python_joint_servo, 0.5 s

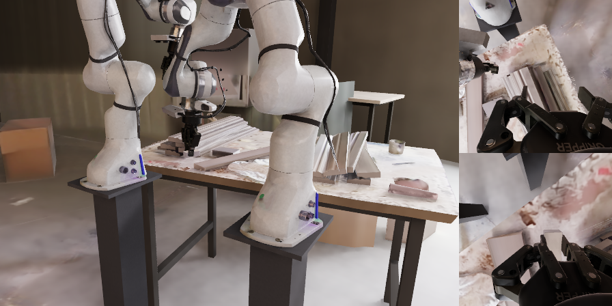R joints 72 25 -8 -122 17 147 77, 242 215 49, -9 5 -99, 47 89 0, 29. L joints 9 -19 1 -133 9 100 25, 363 409 304, -28 9 -95, 31 95 0, 88. Camera -807 -624 425, 82 51 -27, 53 -85 1
right.servo_j([1.252, 0.440, -0.141, -2.135, 0.293, 2.560, 1.346])
right.gripper.move(0.029)
left.servo_j([0.152, -0.326, 0.025, -2.329, 0.154, 1.740, 0.429])
left.gripper.move(0.088)

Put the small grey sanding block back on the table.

right.servo_j([1.236, 0.514, -0.133, -2.091, 0.311, 2.593, 1.341])
right.gripper.move(0.000)
